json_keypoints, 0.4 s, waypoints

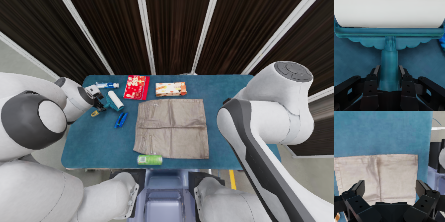R 322 -245 304, -3 1 -100, -100 0 3, 85. L 471 462 48, 7 -11 -99, -74 -67 2, 29. Camera 151 -4 837, 37 3 -93, 5 -100 -1
{"right": {"points": [326.0, -246.6, 424.3, 374.5, -244.7, 302.7, 269.7, -245.2, 306.0]}, "left": {"points": [462.2, 474.8, 167.1, 452.7, 445.7, 48.5, 489.4, 478.6, 47.7]}}

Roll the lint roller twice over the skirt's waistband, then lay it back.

{"left": {"points": [469.2, 481.4, 150.9, 471.8, 463.0, 31.9, 486.9, 476.7, 31.9]}}
